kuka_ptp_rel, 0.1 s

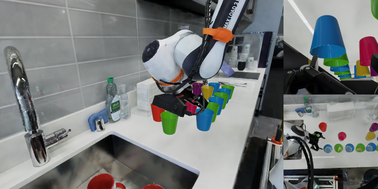R joints -30 0 33 -154 -57 124 150, 344 -129 111, -13 -69 -71, 98 -20 1, 88. Camera 103 470 375, 63 -71 -31, -75 -66 -4

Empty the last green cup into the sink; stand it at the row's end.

PTP_REL {A1 1.29, A2 -0.03, A3 1.10, A4 -0.26, A5 -2.61, A6 1.51, A7 -0.24}
